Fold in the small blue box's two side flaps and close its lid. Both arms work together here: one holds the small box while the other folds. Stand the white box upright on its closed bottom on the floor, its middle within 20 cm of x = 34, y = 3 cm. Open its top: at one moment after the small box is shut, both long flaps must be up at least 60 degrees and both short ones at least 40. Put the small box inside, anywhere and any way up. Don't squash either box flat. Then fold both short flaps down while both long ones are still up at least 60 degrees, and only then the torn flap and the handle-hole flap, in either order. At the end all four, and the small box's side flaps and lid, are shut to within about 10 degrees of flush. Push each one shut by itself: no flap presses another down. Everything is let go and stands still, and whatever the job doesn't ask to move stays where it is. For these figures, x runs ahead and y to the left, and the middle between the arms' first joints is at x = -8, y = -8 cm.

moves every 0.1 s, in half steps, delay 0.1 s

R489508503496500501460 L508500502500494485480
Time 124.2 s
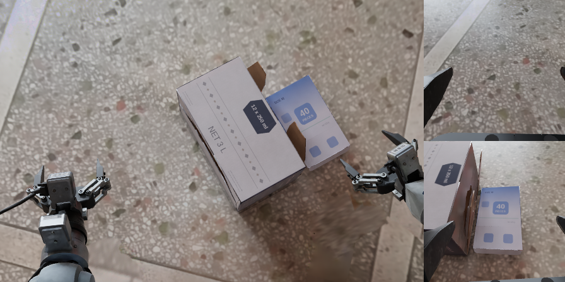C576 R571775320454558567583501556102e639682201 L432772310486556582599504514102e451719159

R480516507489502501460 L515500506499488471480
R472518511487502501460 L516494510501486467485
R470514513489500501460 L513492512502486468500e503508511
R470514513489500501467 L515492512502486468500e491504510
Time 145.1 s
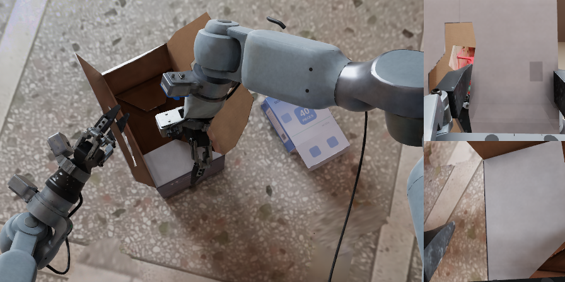C576 R484794309475579444460544581102e574692313 L459763333559488580490401493066e414717201

R496434484
R500436477e531460516
R503438474e531458516
R513448468
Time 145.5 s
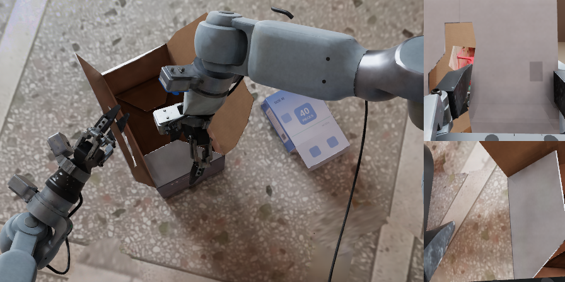C576 R484783306474578444460544580102e579686316 L459763333559488580490401493066e414717201

R514452462
R506450477507498506500
R497446497516498510500
R492444506520498511500e540456506
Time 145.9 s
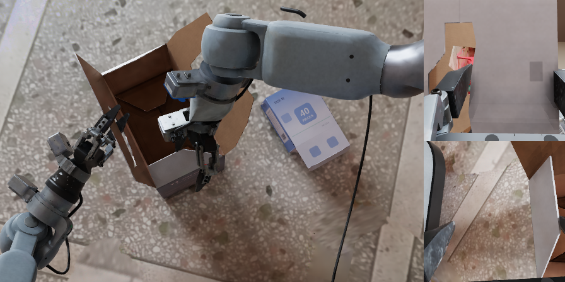C576 R487774303473580447459541582102e587681317 L459763333559488580490401493066e414717201

R493444502520498511500e535452507
R498466499511498507500
R500486494
R499500496
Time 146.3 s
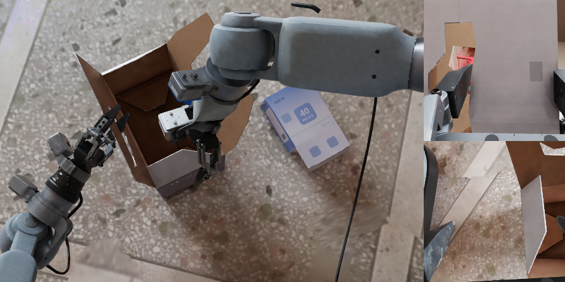C576 R486766304468583455457530585102e593674317 L459763333559488580490401493066e414717201

R499500496
R499500496
hold
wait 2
R530500506506494500500 L502502499500500500520
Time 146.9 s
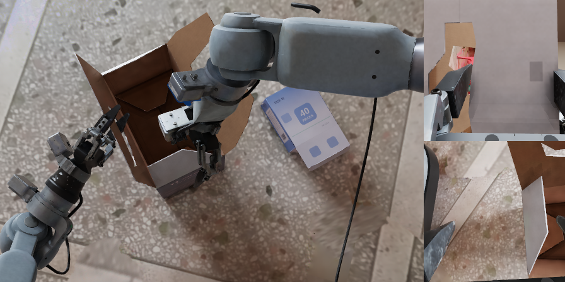C576 R486766304468583455457530585102e594674317 L459763333559488580490401493066e414717201

R558498514511488499500 L502502499500500500520
R573494520513486499500 L502498501500500500516
R543494511508492500500 L501492504501500498505e485488510
R545496510506492500500 L486496484e477480500
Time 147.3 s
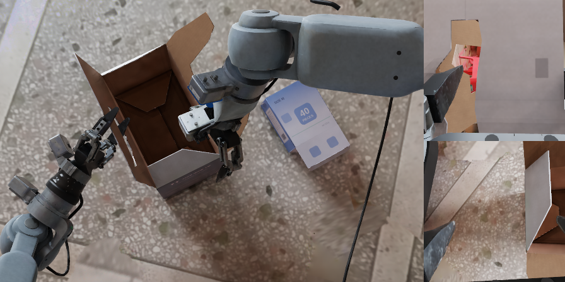C576 R497766306471586459451524584102e601669316 L459765332558489580490401494085e413716200

R558496514511488499500e535462495 L475500462
R573496521513488499500e544458489 L463508451
R544494512508490500500 L479506470
R547496510506490500500 L484508467500500500460
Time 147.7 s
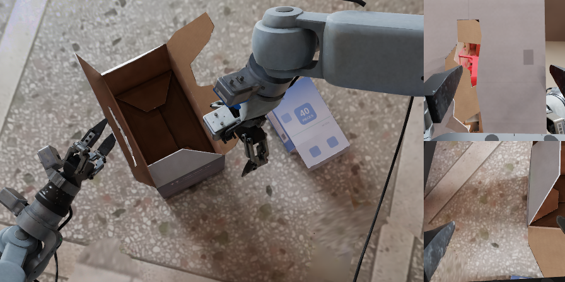C576 R508765309475589462445519581102e608664314 L454766325559489580490401494085e409712198

R558494515511488499500 L482506458500502500460
R573496521513488499500 L475512446499502502468e474472483
R543494509508492500500 L486506467500500500488e478478496
R545496510508492500500 L502512461498502501500
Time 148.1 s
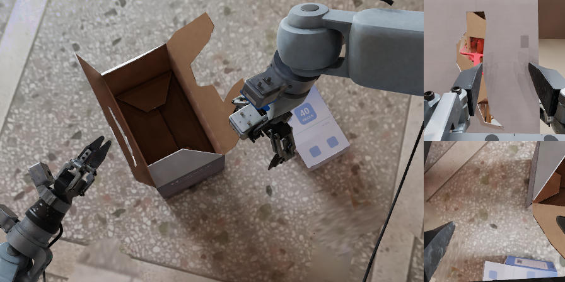C576 R518765312477591466439514578102e615660311 L451767318560489579491401494046e406710195

R557496517511488499500 L514510448499506502500
R571498521511488499500 L516514434499508504500
R562502525513486499500 L519516435499508504500
R558508530513486499500 L524516434499508504500
